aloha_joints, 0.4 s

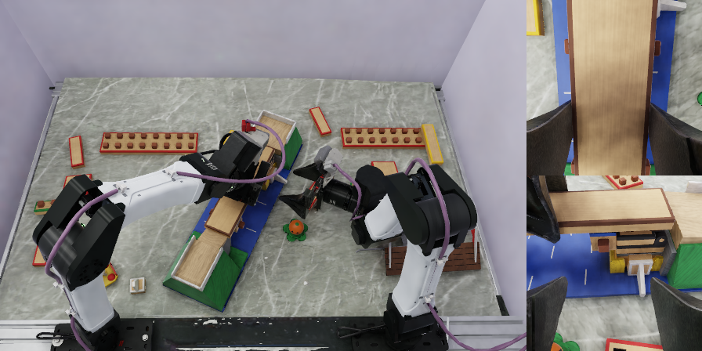R joints 14 108 24 76 -47 -5, 331 -93 89, 47 88 -9, 88 -47 -1, 78. L joints -46 101 68 -22 -12 -16, 324 24 87, 55 -26 -79, -43 -90 0, 64. Camera -189 9 974, 52 -4 -85, -2 -100 3
[-0.799, 1.770, 1.183, -0.392, -0.202, -0.276, 0.73, 0.253, 1.893, 0.421, 1.320, -0.823, -0.086, 0.90]

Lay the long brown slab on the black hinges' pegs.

[-0.800, 1.772, 1.179, -0.379, -0.202, -0.277, 0.27, 0.253, 1.893, 0.421, 1.320, -0.823, -0.086, 0.90]
